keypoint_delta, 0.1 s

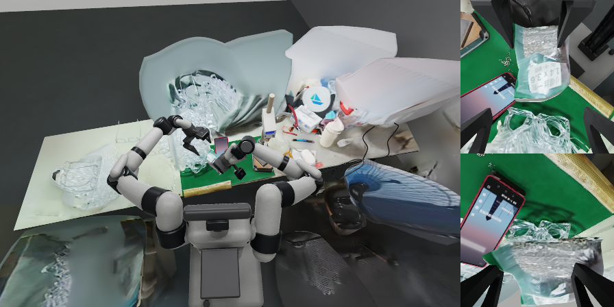R -42 1087 548, -33 90 28, -64 0 -77, 61. L -125 1040 607, 52 77 -38, -60 1 -80, 83. Camera 1273, 0 88 48, 100 0 0

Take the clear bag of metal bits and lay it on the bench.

R499498499494500497502499504 L500500500497500496503500504
